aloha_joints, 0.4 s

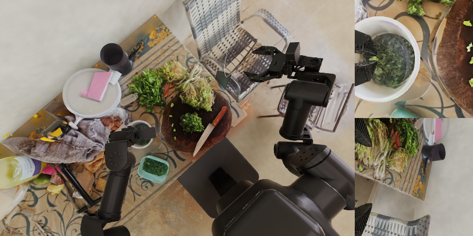R joints 6 -9 -45 -131 26 51 88, 380 -429 276, 75 34 -56, 40 -92 -2, 95. L joints -62 41 -82 -91 -21 18 -76, 471 172 98, 1 0 -100, -84 55 -1, 9. Camera 351 -11 1027, 5 -4 -100, -66 -75 0
[-1.083, 0.715, -1.432, -1.585, -0.372, 0.311, -1.325, 0.09, 0.111, -0.156, -0.777, -2.290, 0.462, 0.892, 1.542, 1.00]

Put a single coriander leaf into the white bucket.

[-1.067, 0.688, -1.449, -1.506, -0.373, 0.254, -1.285, 0.26, 0.111, -0.156, -0.777, -2.290, 0.462, 0.892, 1.542, 1.00]
